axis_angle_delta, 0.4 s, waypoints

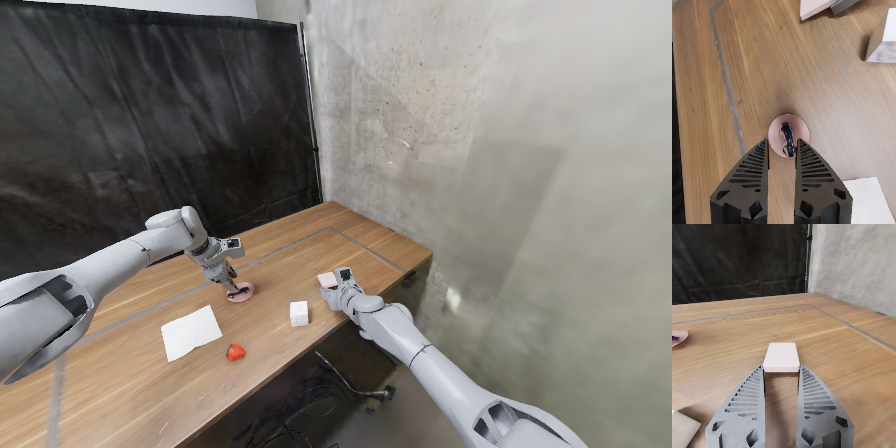R 710 42 24, 80 30 -52, 35 -94 0, 61. L 693 381 65, 36 -7 -93, -88 -36 -31, 49. Base. Camera 50 26 679, 86 0 -51, -1 -100 0

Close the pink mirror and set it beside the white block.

right position: 0.0 0.0 -0.5; gripper: 5.1
left position: 0.0 0.0 -0.1; rotation: -0.31 0.83 0.47 0.5; gripper: 5.0
base: 0.0 0.0 0.0
